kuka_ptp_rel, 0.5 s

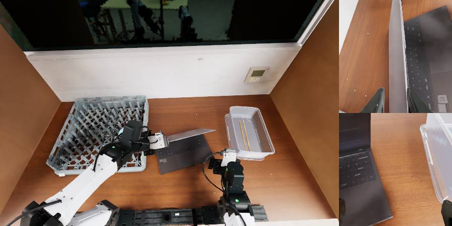R joints -4 13 5 -18 3 2, 234 -274 120, 89 -11 -44, -12 -99 -1, 90. L joints -28 69 51 -21 21 52, 282 19 219, 44 -67 -59, -87 -17 -46, 22. Camera -62 -15 852, 63 -1 -78, -4 -100 -2

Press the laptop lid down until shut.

R: PTP_REL {A1 -0.88, A2 0.01, A3 -0.09, A4 0.26, A5 -0.75, A6 -0.09}
R: GRIP(92.7)
L: PTP_REL {A1 -4.48, A2 22.86, A3 31.10, A4 -28.19, A5 -10.71, A6 -18.93}
L: GRIP(4.1)
